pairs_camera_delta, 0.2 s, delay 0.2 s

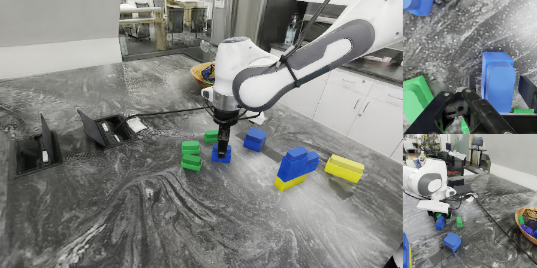R 69 54 725, -3 82 57, -15 56 -81, 56. Camera 499, 4 -82 -57

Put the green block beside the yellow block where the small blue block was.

position x=-39 y=-46 z=-22 rotation rx=+0.2 ry=-5.2 rz=-3.3 grip=-1
